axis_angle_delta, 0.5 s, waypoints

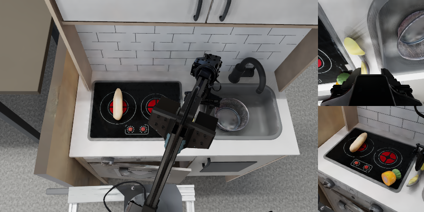R 271 -161 105, -43 8 -90, -23 -97 3, 37. Camera -2 0 774, 40 -6 -92, -5 -100 4

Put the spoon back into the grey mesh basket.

position: -0.5 1.8 -0.4; rotation: 0.58 0.48 0.66 3.9; gripper: 3.8
